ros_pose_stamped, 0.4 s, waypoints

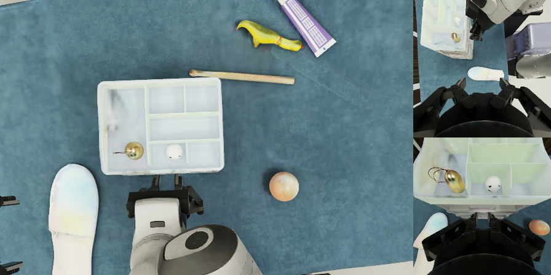R 373 76 151, 56 -3 -83, -5 -100 0, 27. L 322 298 311, 0 -27 -96, -100 1 0, 85. Camera 375 2 998, 9 -1 -100, -10 -99 0
right_pose: {position: {x: 0.3727, y: 0.0759, z: 0.1514}, orientation: {x: 0.956, y: -0.025, z: 0.293, w: 0.009}}
right_gripper: {position: 0.0273}
left_pose: {position: {x: 0.3225, y: 0.2981, z: 0.3107}, orientation: {x: 0.696, y: -0.705, z: 0.096, w: 0.095}}
left_gripper: {position: 0.0849}

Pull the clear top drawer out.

right_pose: {position: {x: 0.3849, y: 0.0766, z: 0.1514}, orientation: {x: 0.956, y: -0.032, z: 0.291, w: 0.008}}
right_gripper: {position: 0.0443}
left_pose: {position: {x: 0.3225, y: 0.2981, z: 0.3107}, orientation: {x: 0.696, y: -0.707, z: 0.089, w: 0.092}}
